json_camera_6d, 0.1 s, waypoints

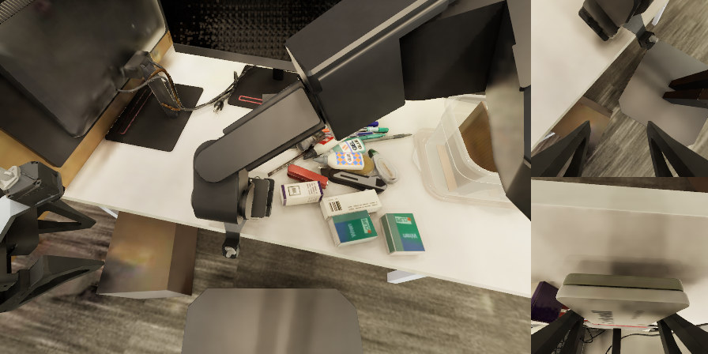R -36 31 490, 13 -1 99, -98 -12 13, 69. L -218 82 288, 43 23 88, 49 75 -44, 56. Base. Camera 461, 0 -50 -87
{"right": {"position": [-0.036, 0.031, 0.490], "rotation": [-0.116, 0.993, 0.021, -0.984, -0.118, 0.131], "gripper": 0.069}, "left": {"position": [-0.218, 0.082, 0.288], "rotation": [0.760, -0.616, -0.208, 0.492, 0.753, -0.437], "gripper": 0.056}, "base": [0.000, 0.000, 0.000]}

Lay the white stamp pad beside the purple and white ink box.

{"right": {"position": [-0.036, 0.033, 0.498], "rotation": [-0.122, 0.992, 0.016, -0.984, -0.123, 0.132], "gripper": 0.029}, "left": {"position": [-0.218, 0.082, 0.288], "rotation": [0.758, -0.618, -0.208, 0.489, 0.750, -0.445], "gripper": 0.057}, "base": [0.000, 0.000, -0.001]}
